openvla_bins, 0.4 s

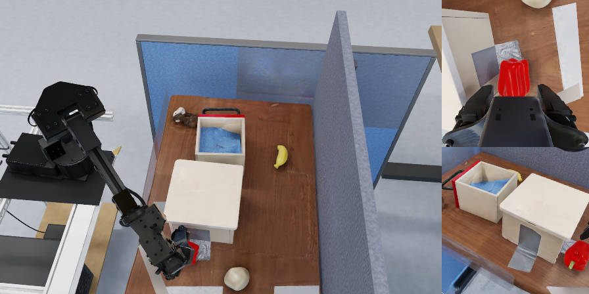R -80 208 790, 10 26 96, -24 94 -23, 55. Camera 834, -1 -59 -81

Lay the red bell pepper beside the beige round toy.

128 129 128 128 128 128 253
